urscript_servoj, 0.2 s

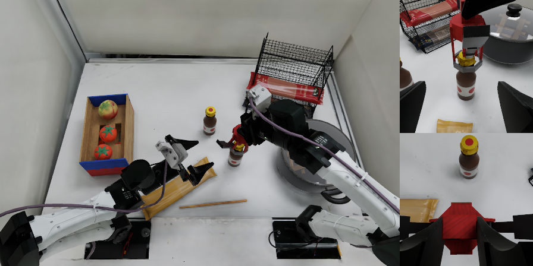R joints 40 61 61 -29 1 1, 259 -91 254, 68 54 -50, 62 -78 -1, 32. L joints -56 45 18 31 1 1, 183 36 228, 55 -83 8, -84 -55 0, 79. Camera -155 46 951, 49 -1 -87, 0 -100 1
servoj([0.7026, 1.0683, 1.0691, -0.5112, 0.0190, 0.0177]) # right
rq_move(162) # right
servoj([-0.9693, 0.7777, 0.3178, 0.5428, 0.0214, 0.0108]) # left
rq_move(24) # left

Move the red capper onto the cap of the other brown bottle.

servoj([0.7019, 1.0643, 1.0394, -0.4815, 0.0182, 0.0174]) # right
rq_move(255) # right
rq_move(23) # left
